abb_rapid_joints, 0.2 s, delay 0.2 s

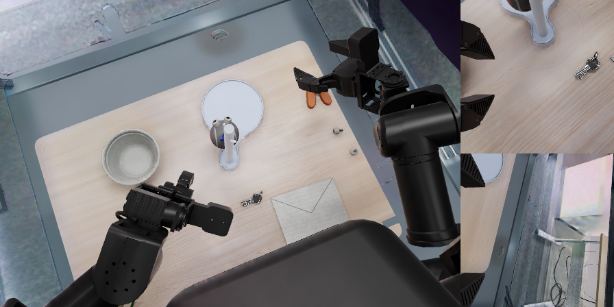R joints 14 -11 -19 -118 2 43 37, 480 -335 141, 78 24 -58, 28 -96 -1, 108. L joints -19 42 -65 -130 -70 32 -85, 291 65 109, 29 -12 -95, -71 64 -29, 50. Camera 146 8 904, 23 -10 -97, -38 -92 0
T_ROB_R: MoveAbsJ [14.0,-11.0,-19.0,-117.8,2.2,42.7,36.7], vmax, fine, tool0;
T_ROB_R: g_MoveTo 107.8;
T_ROB_L: MoveAbsJ [-19.4,42.0,-65.2,-130.3,-69.8,31.9,-85.4], vmax, fine, tool0;
T_ROB_L: g_MoveTo 49.7;

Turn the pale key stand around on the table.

T_ROB_L: MoveAbsJ [-25.6,36.3,-73.3,-125.7,-78.3,20.5,-88.6], vmax, fine, tool0;
T_ROB_L: g_MoveTo 49.5;
